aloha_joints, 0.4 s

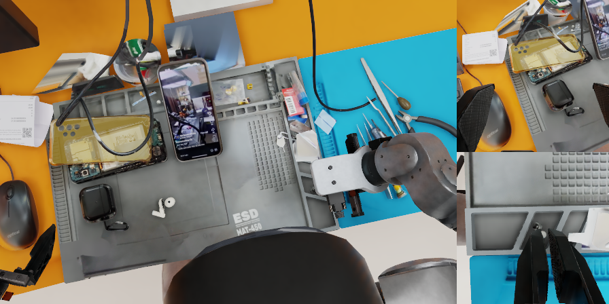R joints 6 -63 11 -39 2 29 64, 138 -140 36, 0 50 -86, 100 -2 -1, 5. L joints 22 39 72 -48 -19 71 -81, 162 273 173, 74 -33 -59, -38 -92 4, 82. Camera 104 18 698, 17 -4 -98, -21 -98 0
[0.388, 0.672, 1.252, -0.846, -0.325, 1.244, -1.411, 1.00, 0.111, -1.096, 0.195, -0.673, 0.034, 0.512, 1.112, 0.06]

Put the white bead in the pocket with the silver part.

[0.388, 0.672, 1.252, -0.846, -0.325, 1.244, -1.411, 1.00, 0.159, -1.107, 0.175, -0.640, 0.031, 0.441, 1.101, 0.00]
